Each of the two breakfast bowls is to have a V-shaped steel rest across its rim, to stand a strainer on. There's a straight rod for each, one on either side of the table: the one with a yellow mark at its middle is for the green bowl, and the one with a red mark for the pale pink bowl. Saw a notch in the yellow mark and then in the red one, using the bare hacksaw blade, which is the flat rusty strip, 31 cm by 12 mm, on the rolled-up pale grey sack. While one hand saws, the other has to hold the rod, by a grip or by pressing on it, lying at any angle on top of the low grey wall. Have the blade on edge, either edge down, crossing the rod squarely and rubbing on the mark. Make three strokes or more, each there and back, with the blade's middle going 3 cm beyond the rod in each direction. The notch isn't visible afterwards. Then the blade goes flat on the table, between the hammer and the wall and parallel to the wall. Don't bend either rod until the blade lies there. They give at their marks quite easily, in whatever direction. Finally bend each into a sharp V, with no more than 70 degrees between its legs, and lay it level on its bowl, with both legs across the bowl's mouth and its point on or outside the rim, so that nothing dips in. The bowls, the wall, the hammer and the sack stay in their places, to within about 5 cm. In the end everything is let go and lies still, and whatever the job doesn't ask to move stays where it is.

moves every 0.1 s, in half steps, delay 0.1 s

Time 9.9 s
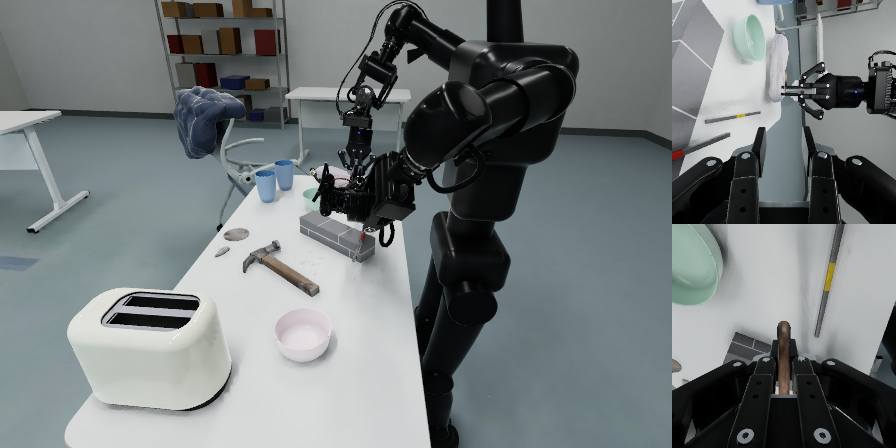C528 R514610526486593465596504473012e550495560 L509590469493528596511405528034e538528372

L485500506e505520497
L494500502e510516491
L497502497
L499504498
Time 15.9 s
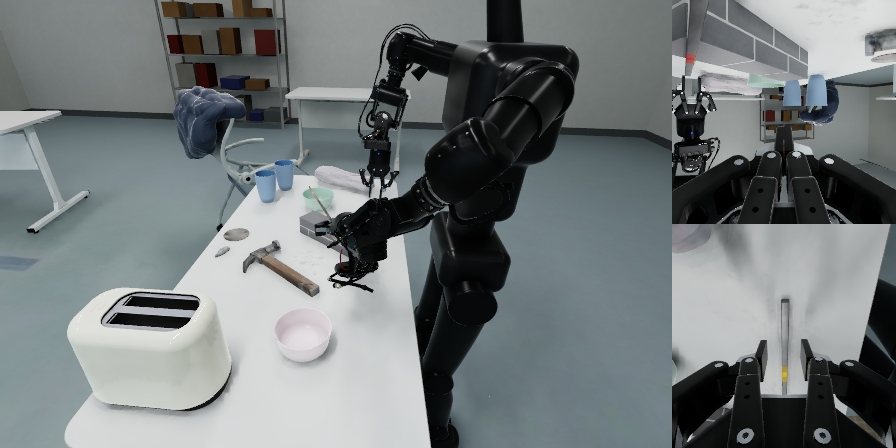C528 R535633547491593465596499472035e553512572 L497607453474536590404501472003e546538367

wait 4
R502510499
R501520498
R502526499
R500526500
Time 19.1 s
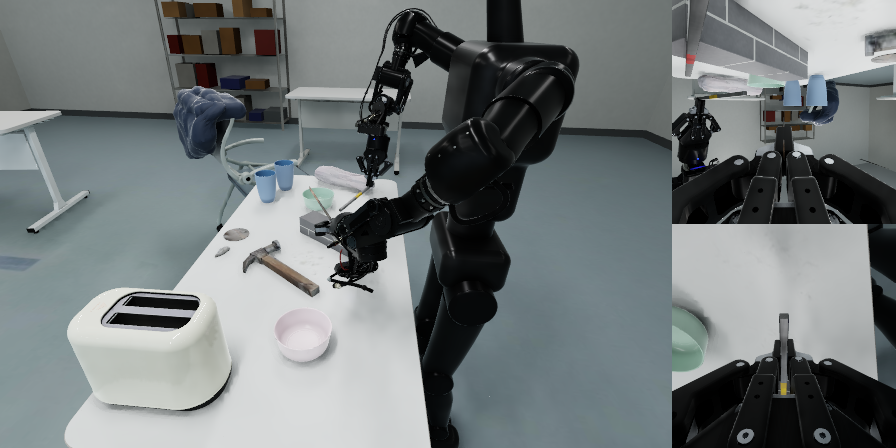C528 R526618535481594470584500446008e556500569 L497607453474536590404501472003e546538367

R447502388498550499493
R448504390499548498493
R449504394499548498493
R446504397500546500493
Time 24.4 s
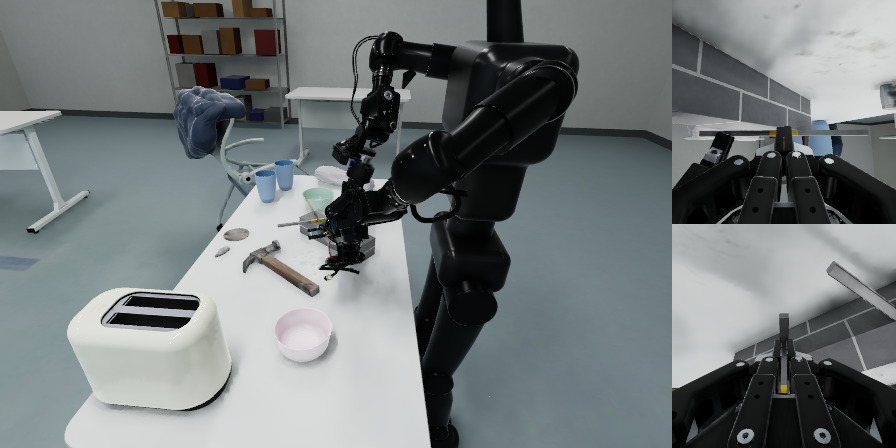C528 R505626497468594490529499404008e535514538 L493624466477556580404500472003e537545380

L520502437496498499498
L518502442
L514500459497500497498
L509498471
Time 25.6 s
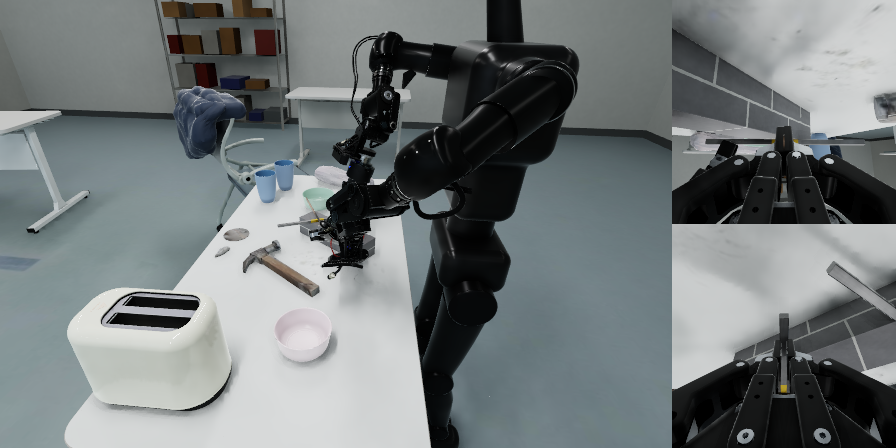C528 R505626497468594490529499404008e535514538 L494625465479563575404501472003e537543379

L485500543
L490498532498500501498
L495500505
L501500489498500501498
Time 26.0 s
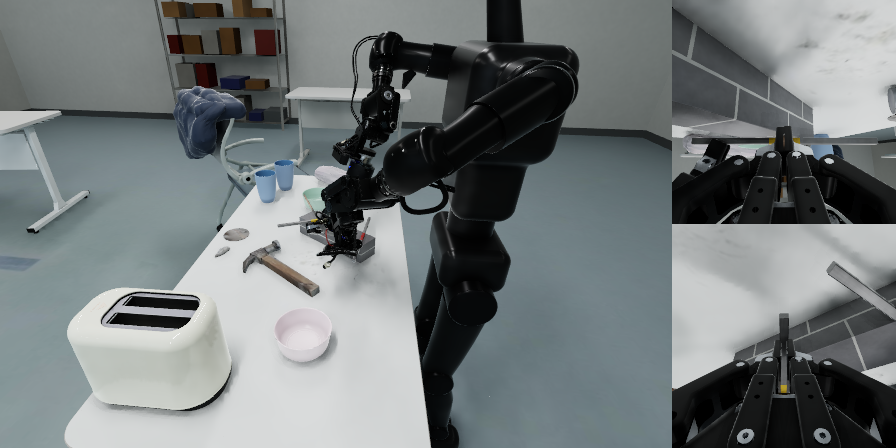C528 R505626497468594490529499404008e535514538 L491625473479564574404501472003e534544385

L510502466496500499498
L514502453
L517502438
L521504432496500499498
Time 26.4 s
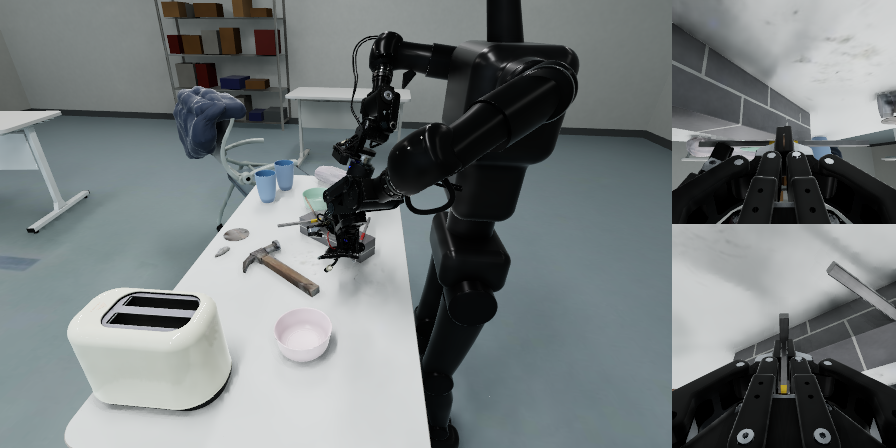C528 R505626497468594490529499404008e535514538 L493625466479566572404500472003e536542381

L520504437
L518500443497498497498e527490462
L513500457
L509498473498500499498
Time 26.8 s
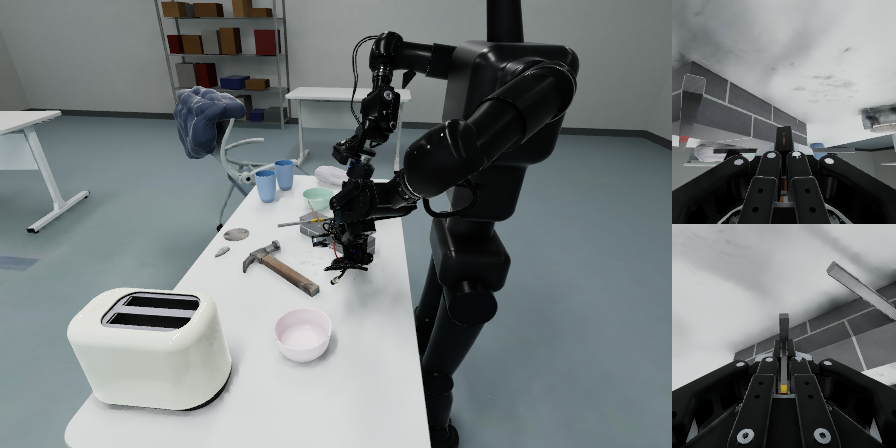C528 R505626497468594490529499404008e535514538 L497625454479568571404501472003e540540373

L505498488
hold
hold
hold
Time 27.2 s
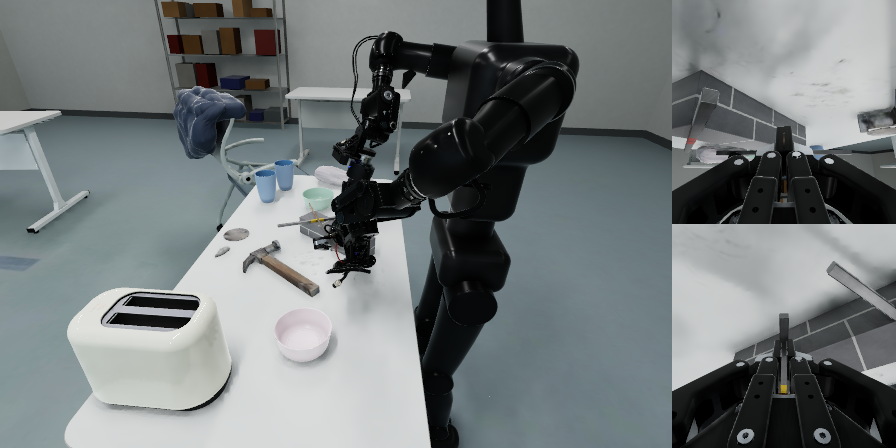C528 R505626497468594490529499404008e535514538 L497625451480568570404501472003e541539372

L498498509498500499498
L496498518
L489496538
L485496552498500501498
Re499490488 L479494561
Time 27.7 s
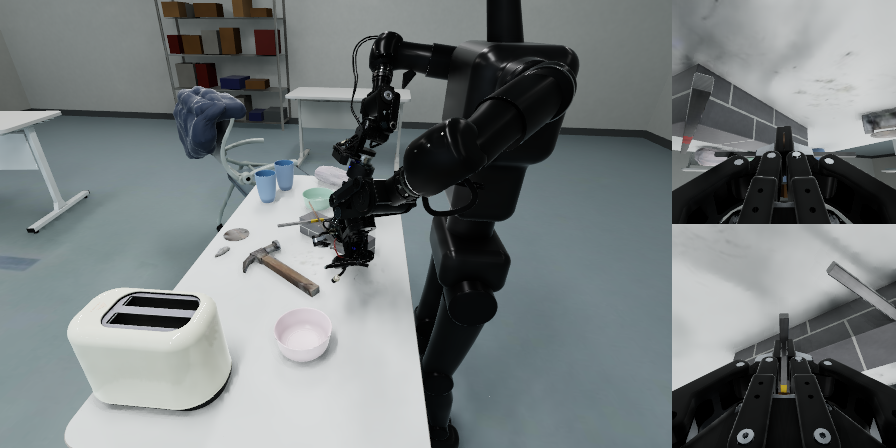C528 R505626497468594490529499404008e535514538 L497626456481570568404501472003e539539375

Re498490486 L477494568498500501498
L478496566
L482496563498500501498
L485500543
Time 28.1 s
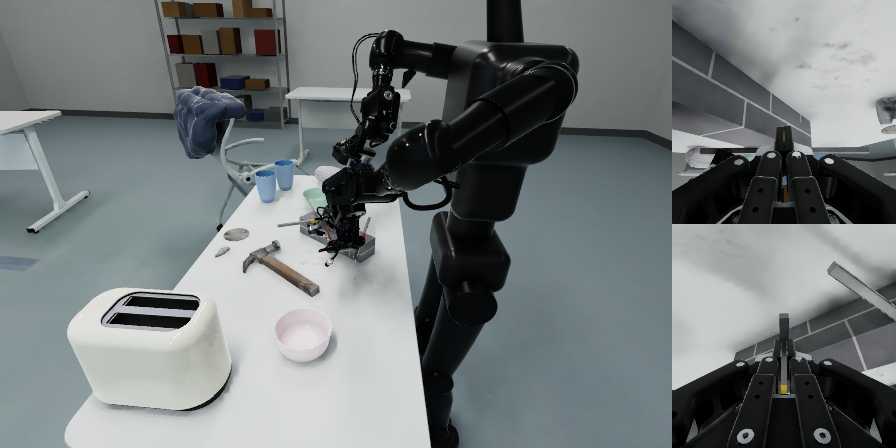C528 R505626497468594490529499404008e535513537 L493625468481572567404501471003e534542383

L490498532498500499498
L495502505
L502502491498500501498
L508504467
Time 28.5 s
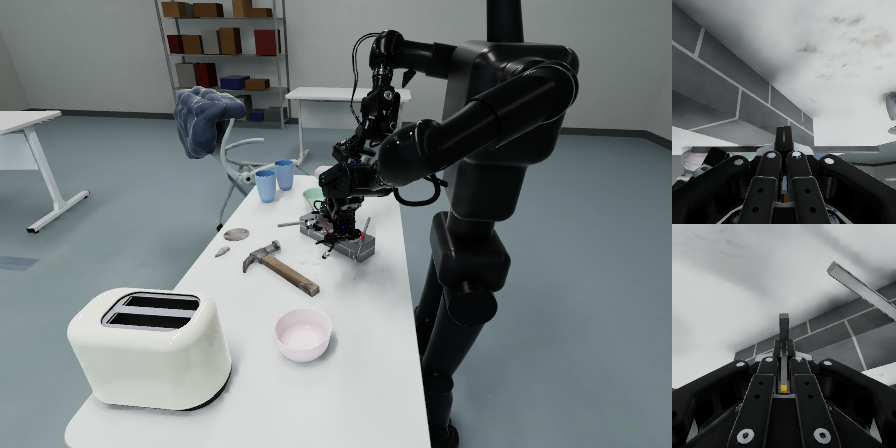C528 R505626497468594490529499404008e535513537 L491626472481573565404501471003e532542387

L516504452498500499498
L518504437495500497498
L519504433
L518504435498498499498e527492455
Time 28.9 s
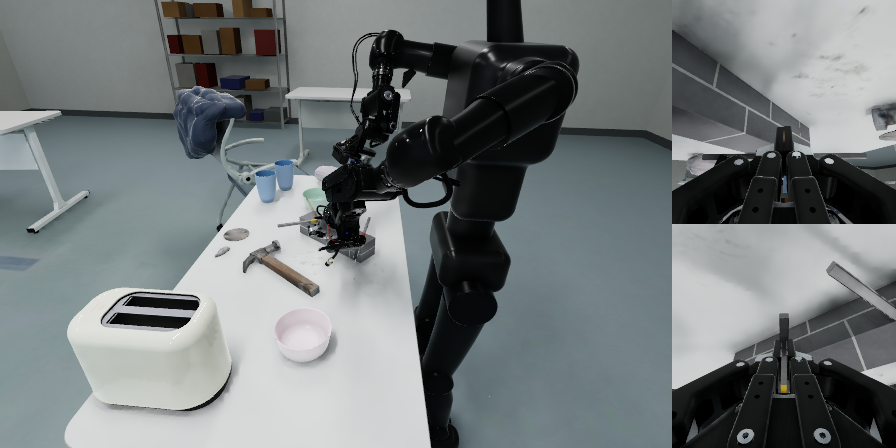C528 R505626497468594490529499404008e535513536 L494626462482575564404500472003e535540381

Re500494492 L519504441495498497498e527494460
Re500494492 L514502459
L509500473
L505488488498500499498
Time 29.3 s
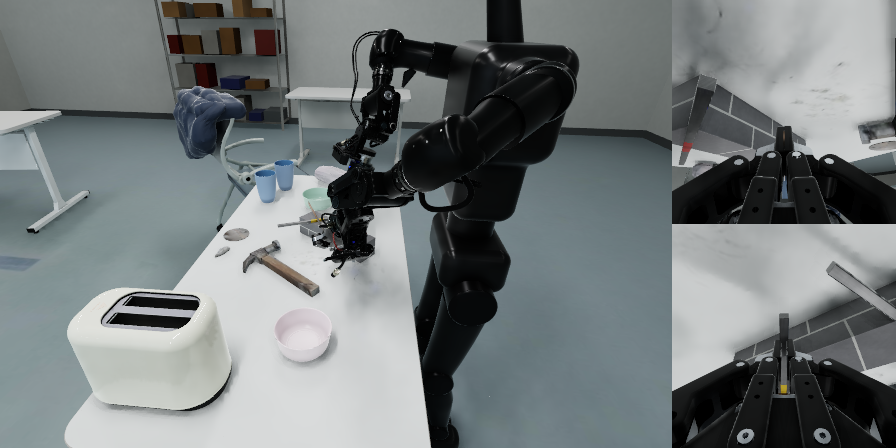C528 R505626497468594490529499404008e535512536 L497626452482577562404501471003e539538374

L503478497
R502486499 L499454502498500501498
R502470499 L496434501496500499498
R508462516500496500494 L493430504
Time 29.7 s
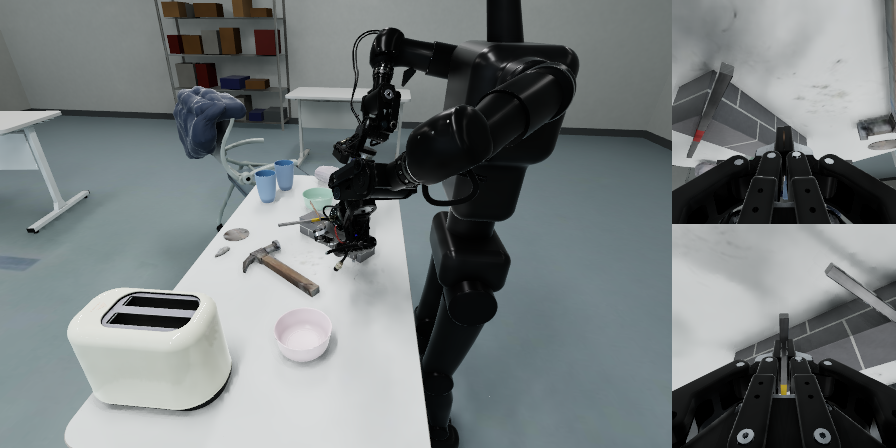C528 R505624497468594490529499404008e536511536 L498621450484579559404502471003e540534372

R516460531500492500494 L493438506499500502498
R538478564500486500494 L497458503
R554492587499482502494 L497470503
R569502606500482500494 L498486501
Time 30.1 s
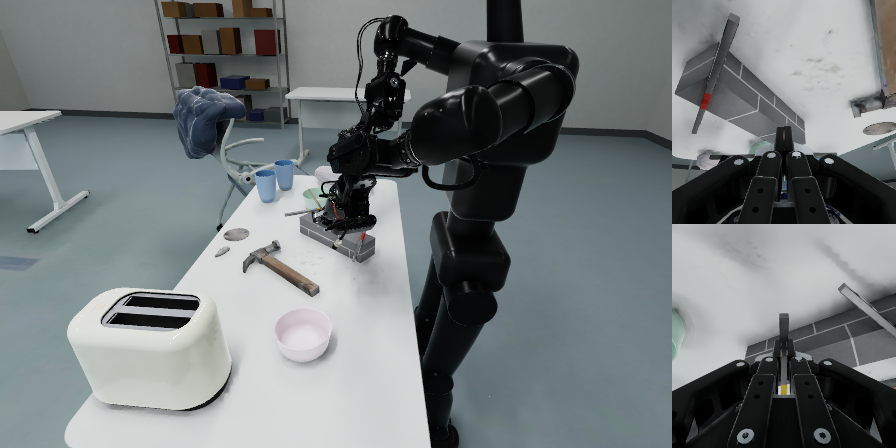C528 R511618506469594486538500408008e539503544 L498610450483580558404501471003e541528370

R569500606499478498494 L499494502
R571500610499478498494 L499496502
R569498610500480500494 L499496502
R567504604500482500494 L499498502
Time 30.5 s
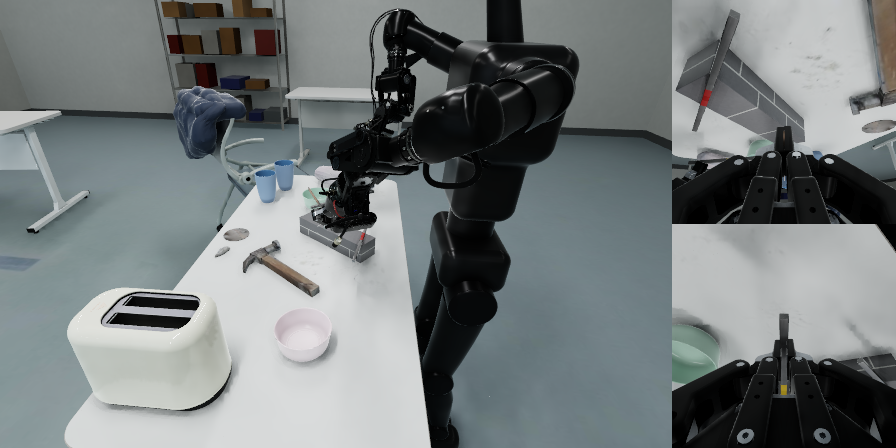C528 R525619528471594481555500417008e548499559 L498609450483580558404501471003e541527370

R564510599500484500494e559498565
R551530582499488498494e537522552
R536548565499492498494
R522562536
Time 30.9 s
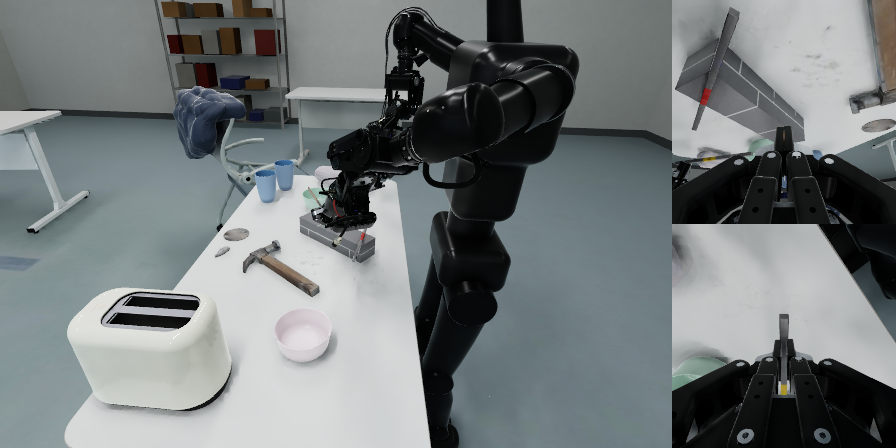C528 R536623545474594477566499425008e556501570 L498609450483580558404501471003e541527370

R512568515
R504562499
R504556499 Le495492505
R501538498 Le495492505
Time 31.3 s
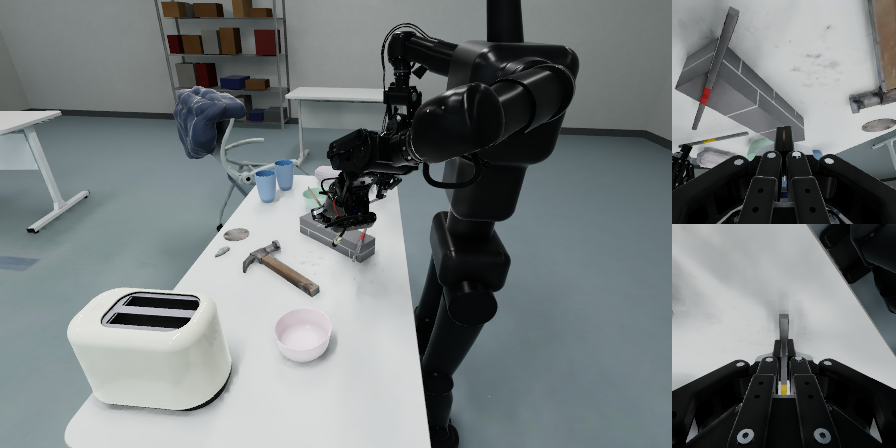C528 R538635549475594477566499425008e553512571 L498609451483579558404501471003e541527370

R502524499
R498510499501500502522e503512505
R499502498500500500522
R502500499498500501517
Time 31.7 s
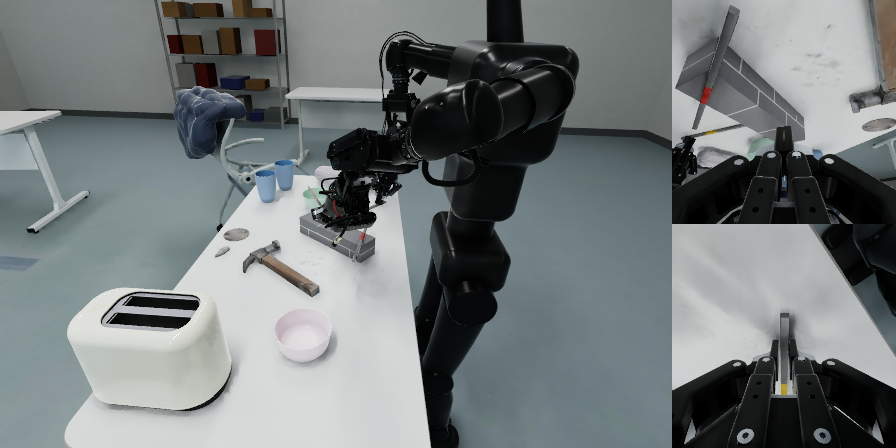C528 R538640548475594477567500426019e552517571 L498609451483579558404501471003e540526370

hold
hold
hold
hold
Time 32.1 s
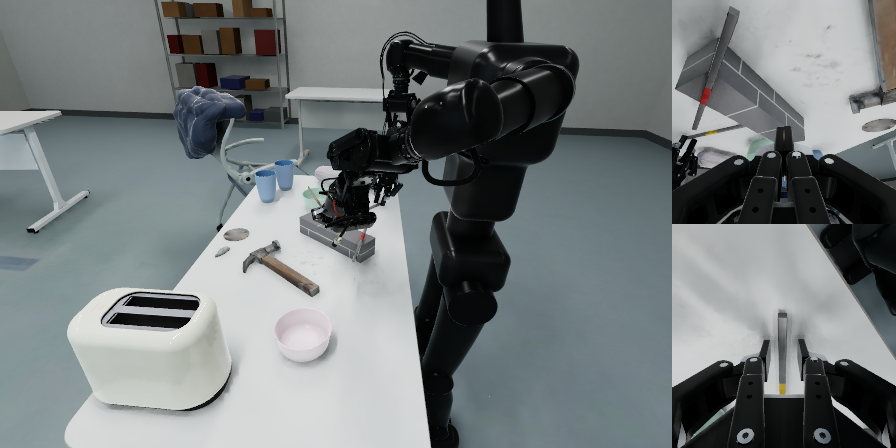C528 R539640548474594476567499426029e553517572 L498609451483580558404501471003e540526370

R501484502
R500466500
R496434486500498500500
R493410475500494500500
R481420435498482501500
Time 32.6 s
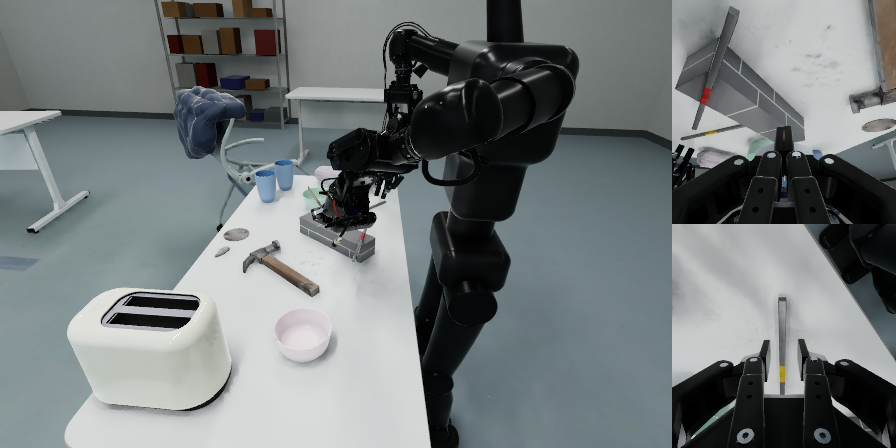C528 R539630547475594477568499426029e554509571 L498609451483580558404501471003e540526370

R470444404498474501500
R465464377497466503500e467482453
R466478366499464502500e456496445
R467484362498464501500
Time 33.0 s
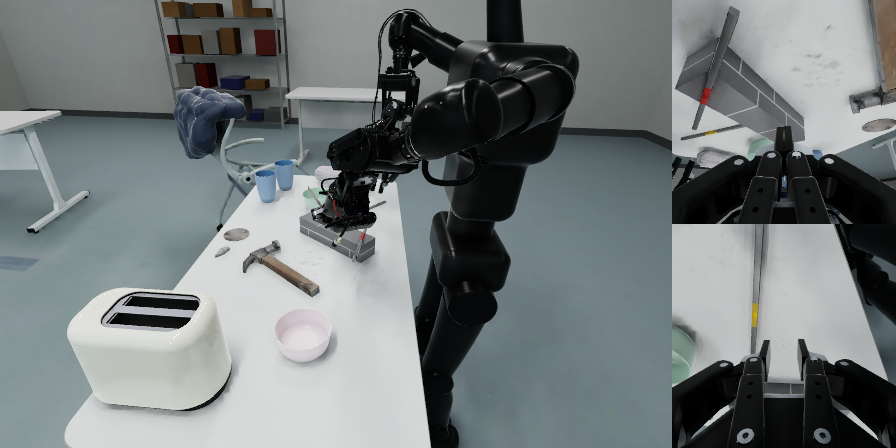C528 R533620528479594472580500440029e551500564 L498609451483580558404501471003e540526370

R467484362498462501500
R466484370498462501506
R469484374498464501506
R473496398499472502500e474518441
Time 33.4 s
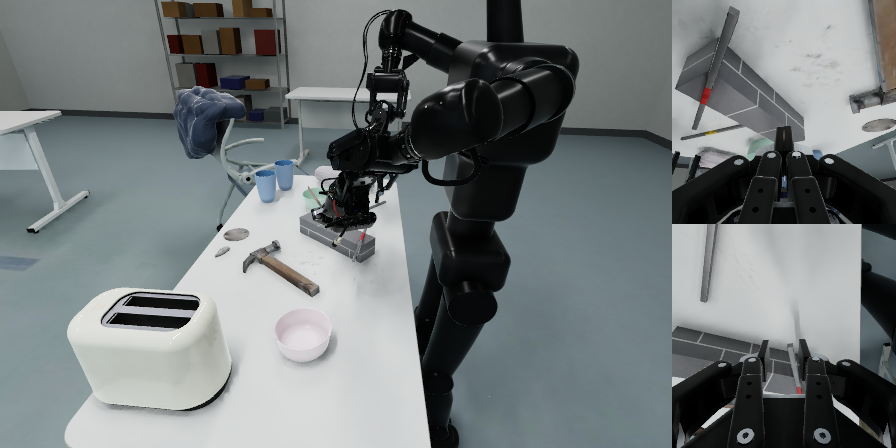C528 R526617500488593467593498462032e542500549 L498609451483580558404501471003e540526370

R478508417499476502500e478528456
R492520455498486501500
R499526480
R503518495
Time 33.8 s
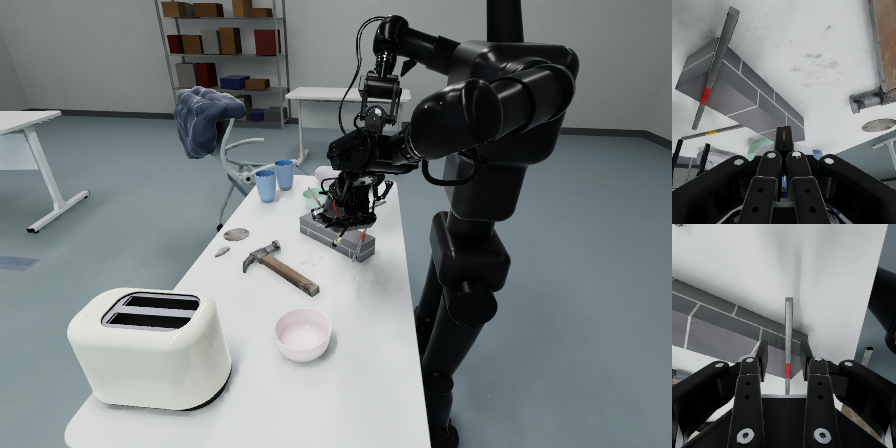C528 R522618487491593464597500475034e538504540 L498609451483580558404501471003e540526370

R501506498
hold
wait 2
R504512499
R504520499
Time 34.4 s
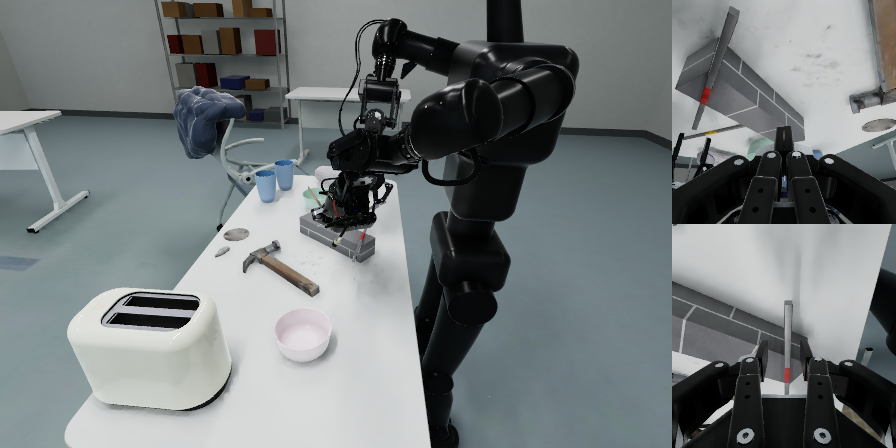C528 R522620486491593464597500475034e537506539 L498609451483580558404501471003e540526370

R504526501
R502526499
R502522499
R502516499e499522511
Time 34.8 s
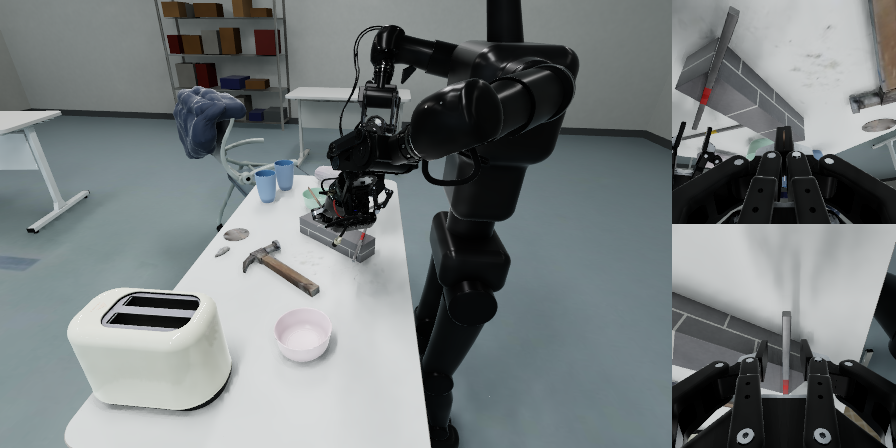C528 R523625486491593464597499475034e536510539 L498609451483580558404501471003e540526370

R502508499500500500466e499516513
R500502500500502500466
R498500501500500500480
R500500500500500500493
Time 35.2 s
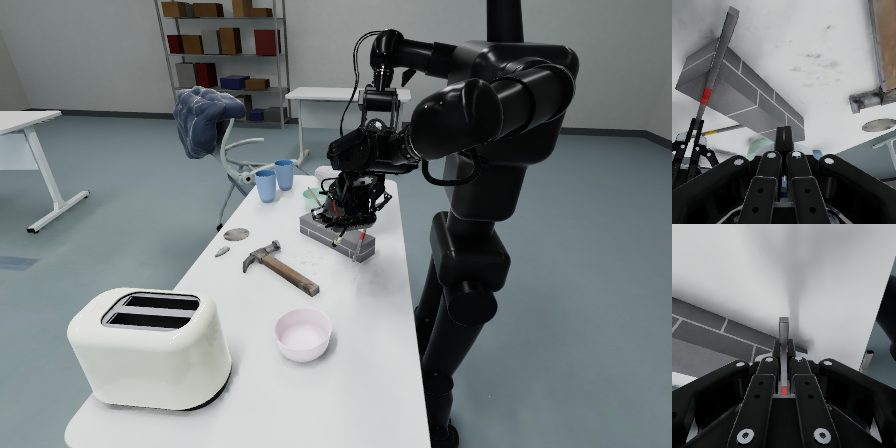C528 R523627486491593464597500476008e536512540 L498609451483580558404501471003e540526370

R500500500500500500493
R500500500500500500493
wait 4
R500486500
R499474502500502500493
R488470503500516500493
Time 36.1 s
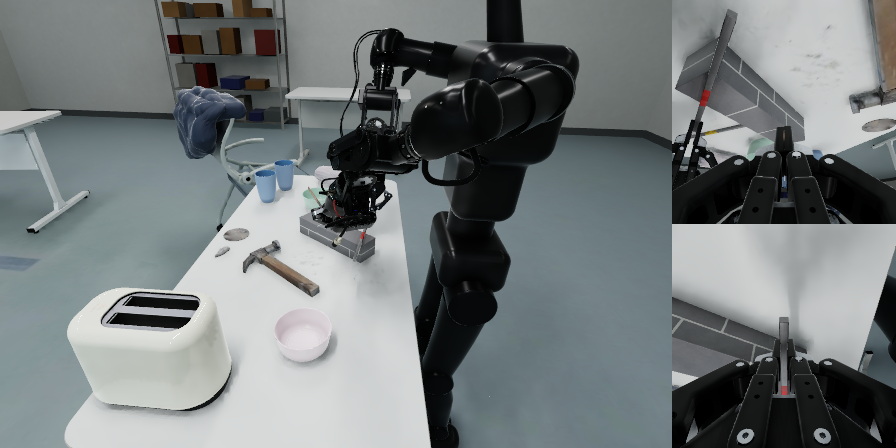C528 R523625487492593465597499475008e536511540 L498609451483580558404501471003e540526370

R481474507500528500493
R474484511500538500493
R471494516502548499493
R470498518502550499493e502518524
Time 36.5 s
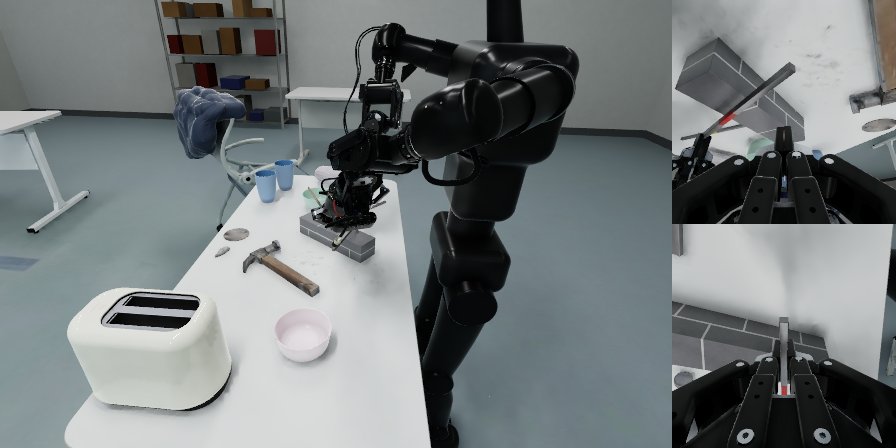C528 R518621489484593468588499452008e537509543 L498609451483580558404501471003e540526370

R471498516499550498493e502522524
R469498516499552498493
R467500517500552500493
R467500515501550502493
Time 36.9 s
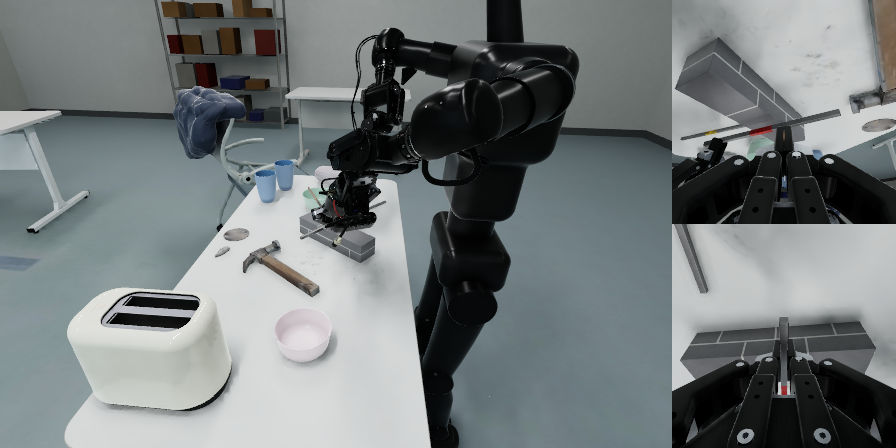C528 R512621493475594478563499422008e538512546 L498609451483580558404501471003e540526370

R471500514500548500493
R476502511500538500493 L500510500
R479504508500530500493e492490469 L501520502
R488516503500518500493e490490461 L504546499
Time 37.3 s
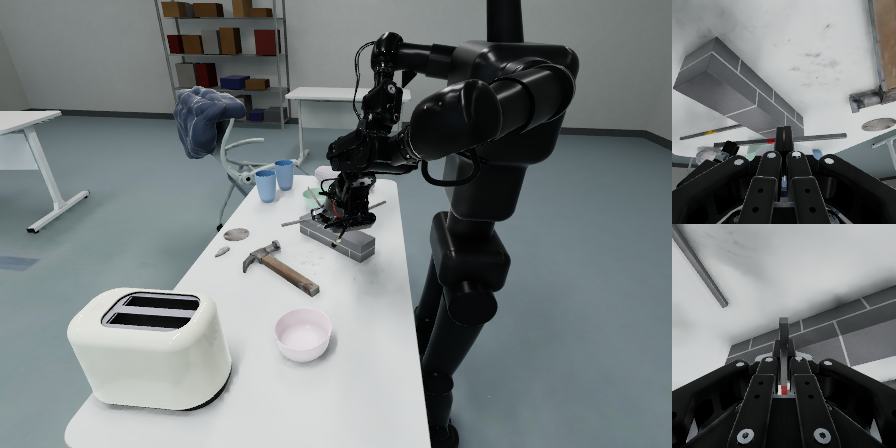C528 R507622497470594487534498406008e537515546 L497610451483579558404500471003e540527371

R486522504503506503493 L506564498
R494522502 L508562498
R498518501 L506550498
R498510501e497494480 L504534499495500497498
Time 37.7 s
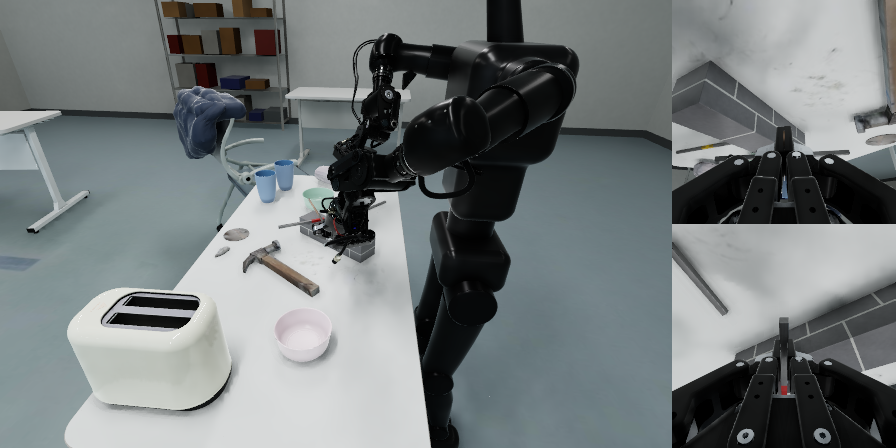C528 R505626497468594490529499404008e536515541 L498620451483579558404500471003e539532373

R500504500e496488478 L503524497493500496498
L502510499
L501504498
L503504497
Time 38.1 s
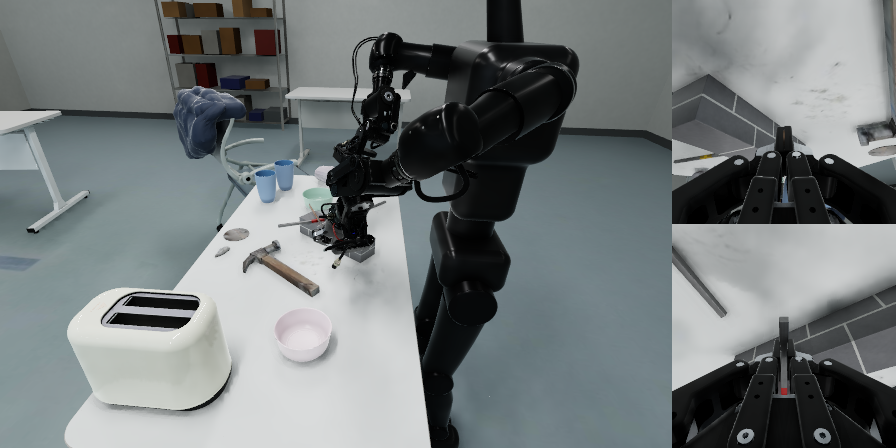C528 R506627497468594490529499404008e535515538 L498624451484581556404501471003e537534375

L503504497
L501504498
L501502498
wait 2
L500500508
L496500516498500501498
L489498536
L483496552498500501498
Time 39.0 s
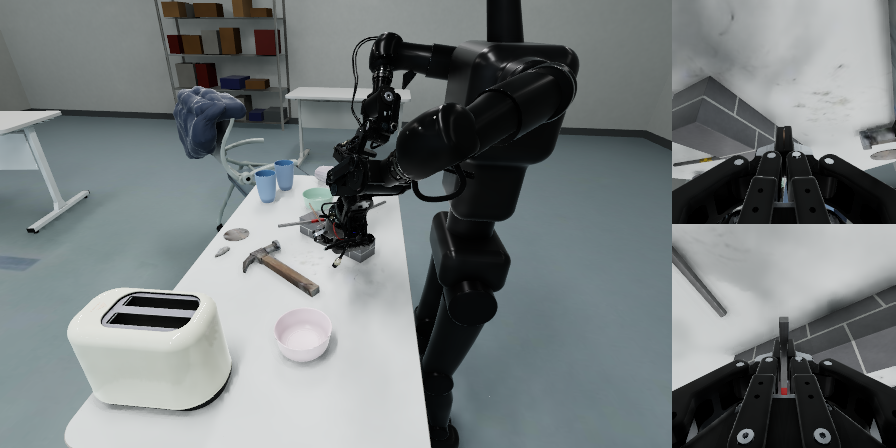C528 R505627497468594490529499404008e535515538 L498625453484582555404501471003e536535377

L478496566
L475498571498502501498
L479498568
L482498563498500501498
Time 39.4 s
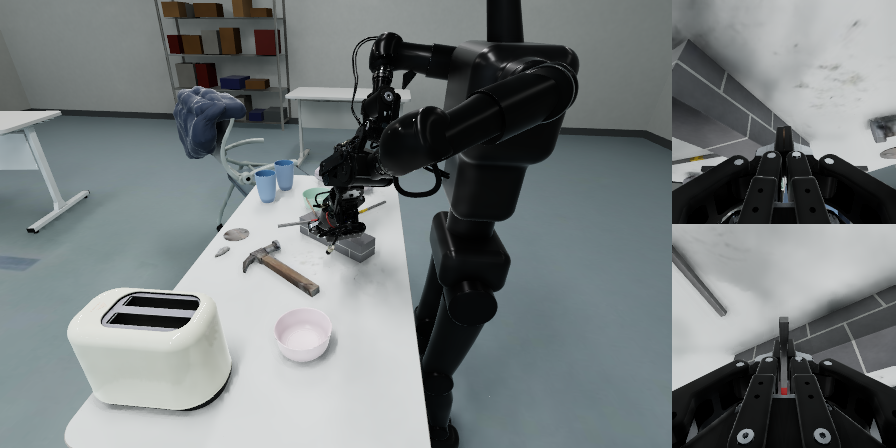C528 R505627497468594490529499404008e535515538 L494626464485584553404501471003e531537386

L485500545
L488498532
L496500507498500501498
L502498491
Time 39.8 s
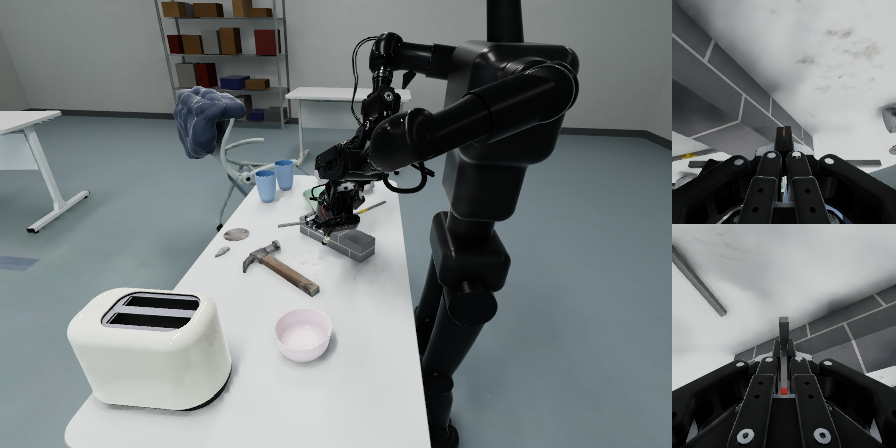C528 R505627497468594490529499404008e535515538 L492626472485584551404501471003e529539393

L508498469498500499498
L512500451e506478469
L515500440498500499498e510474460
L516498434
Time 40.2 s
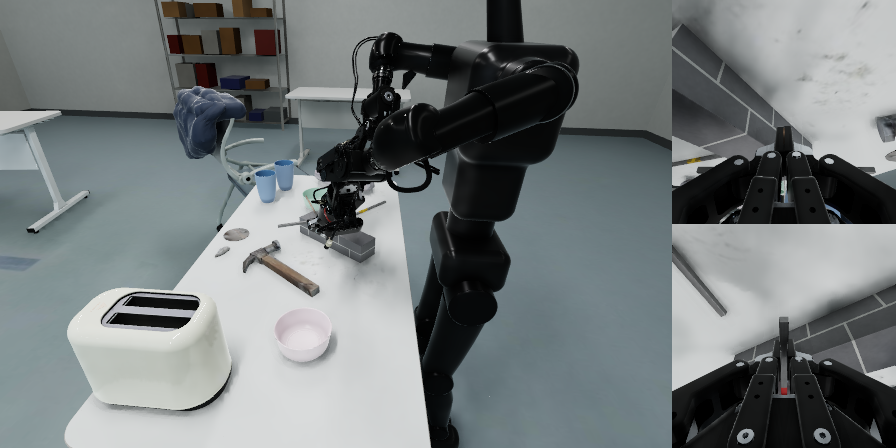C528 R505627497468594490529499404008e535515538 L494627465486585550404502471003e530536389

L515496440496500501498
L517496446
L513496461
L507498473498500499498
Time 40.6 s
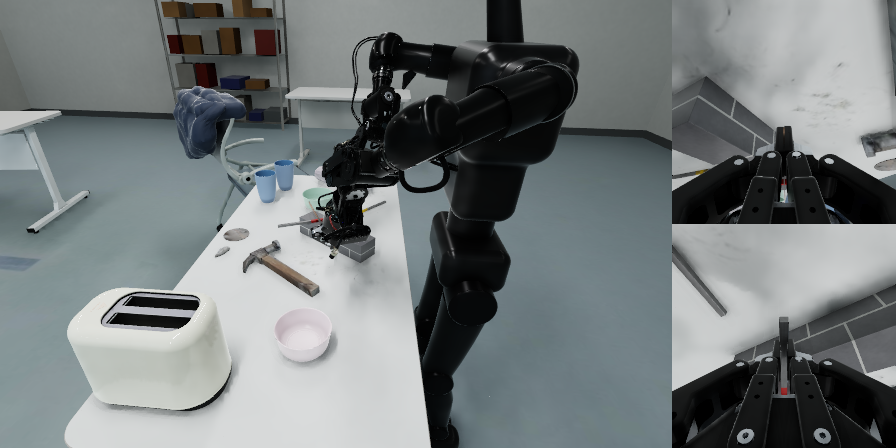C528 R505627497468594490529499404008e535515538 L497626453486587548404500471003e533533381

L501498498
L495496514498500501498
L489496536498500501498
L481496555
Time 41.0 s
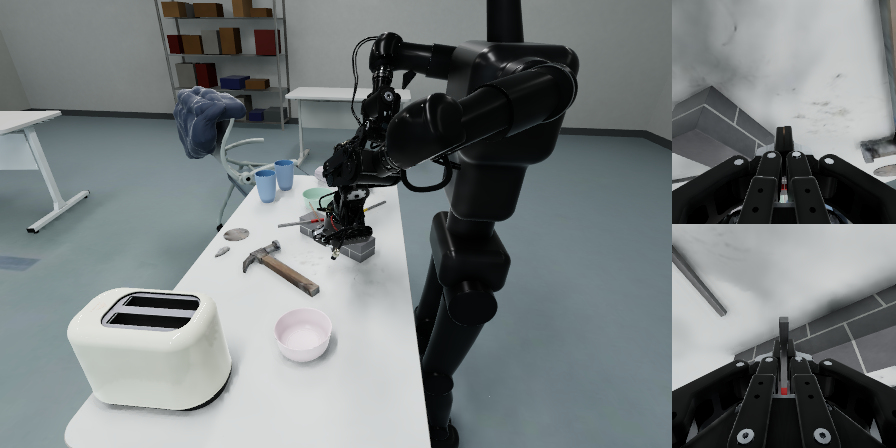C528 R505627497468594490529499404008e535515538 L498626452487588546404501471003e533532381

L478496566498500501498
L477496570
L479496568e474498567
L480498563498502501498e478494564
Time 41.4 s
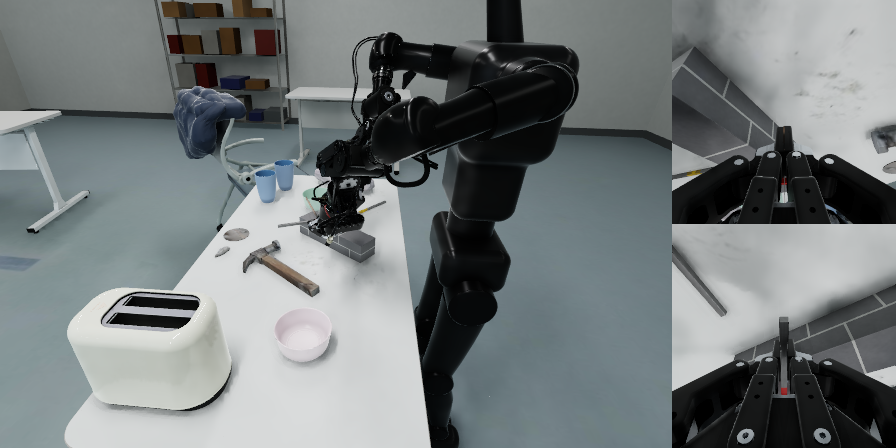C528 R505627497468594490529499404008e535515538 L495627464488589544404502471003e529534391

L480498542
L488496534
L498498507498500501498
L502498493e497482503
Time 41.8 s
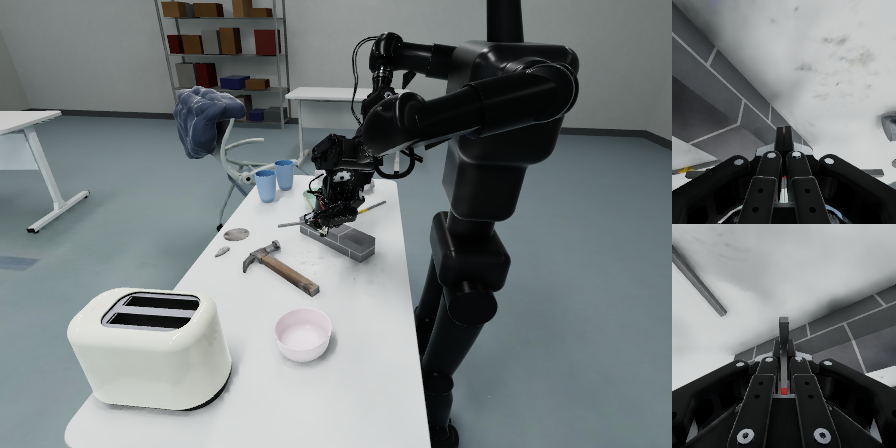C528 R505627497468594490529499404008e535515538 L492627471488590542404501472003e526534399

L508500469498500499498e498476486
L510500452
L515500440498498501498
L518498437498498501498
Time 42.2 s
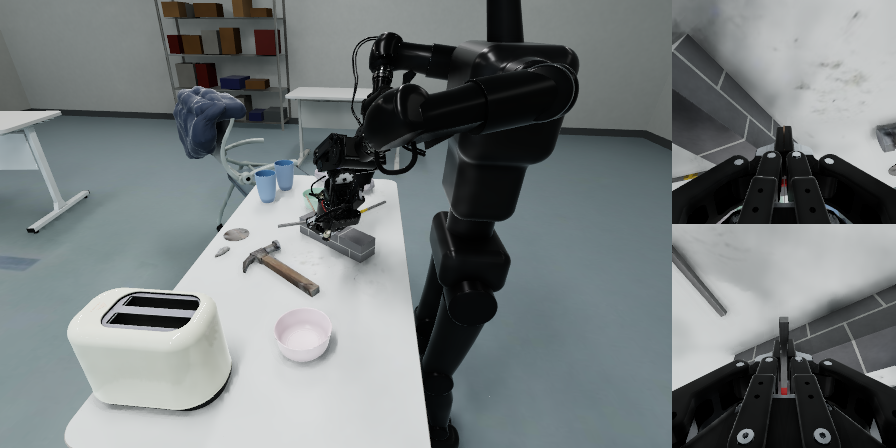C528 R505627497468594490529499404008e535515538 L494627464489591541404501472003e526531396

L519500439
L514500444498500499498
L513500461e506478482
L508498475498500499498e502480493
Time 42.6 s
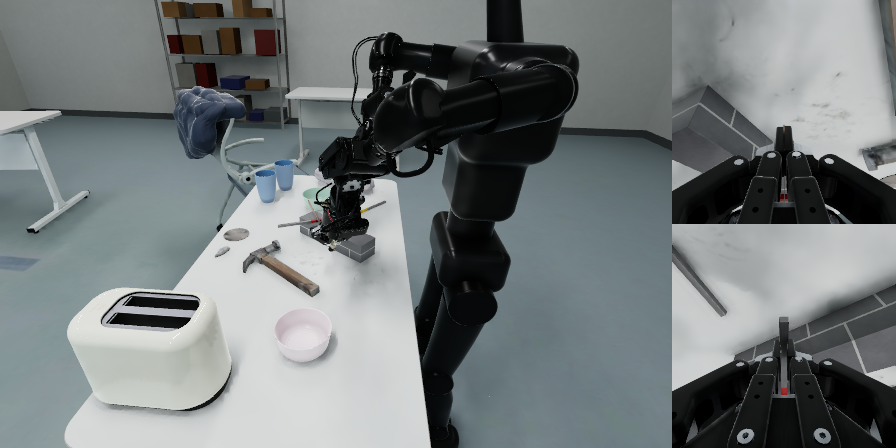C528 R505627497468594490529499404008e535515538 L498628452489591539404501471003e529528388

L498496499
L492496517498500501498
L487496539
L483494552498502501498
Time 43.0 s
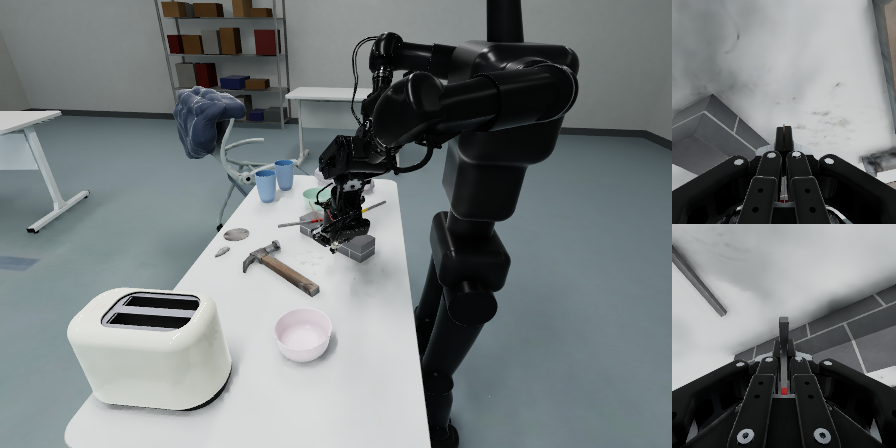C528 R505627497468594490529499404008e535515538 L498628452490592537404502471003e528526389

L480494563
L478494572498500501498
L479496570e484498573
L480496565e487494570
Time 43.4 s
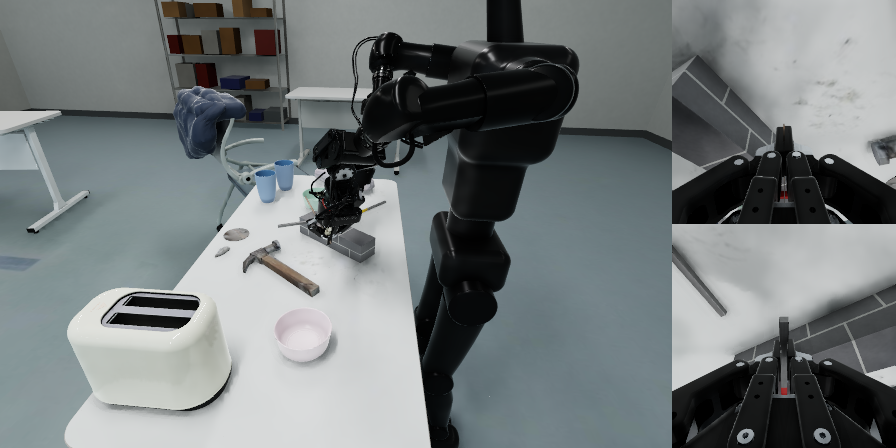C528 R505627497468594490529499404008e535515538 L494628463491593535405502470003e525528400

L482496542497502503498
L490496532
L498498509498502501498
L504500491
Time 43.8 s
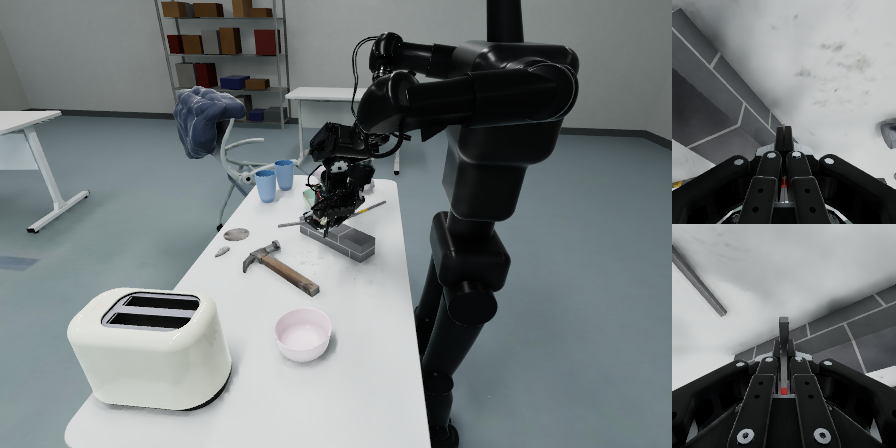C528 R505627497468594490529499404008e535515538 L492627471491594533404501471003e524527409

L508500469498500499498
L512502453e500474477
L515502440496500499498e502470470
L516500434
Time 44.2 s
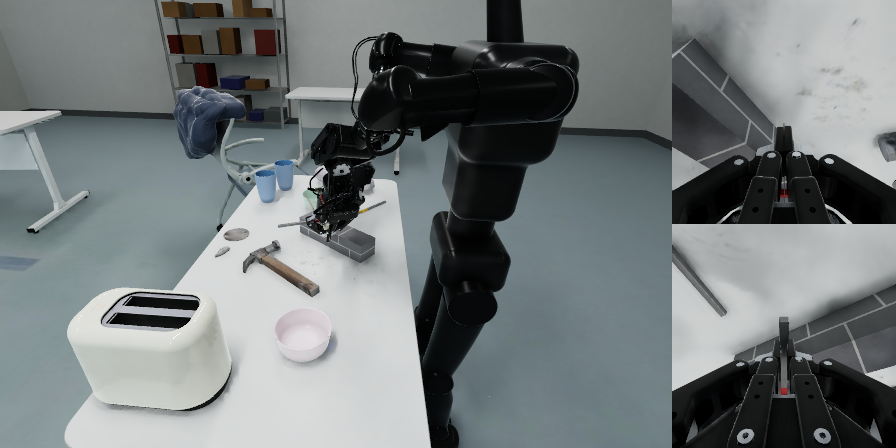C528 R505627497468594490529499404008e535515538 L495628464492595532404502471003e524525405

L515500440
L515500446498500501498
L511500462
L506498476498500501498
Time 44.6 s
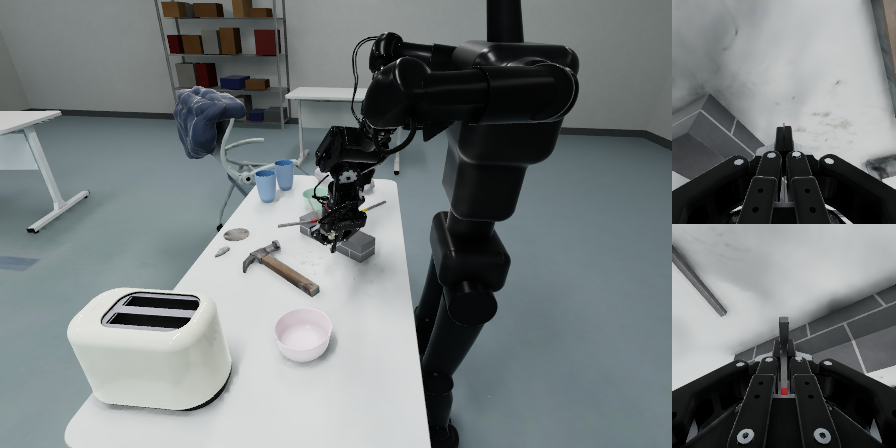C528 R505627497468594490529499404008e535515538 L498629452492595529404501471003e525521398

L502498491e501490502
Le498492507
L497498503
L499498504
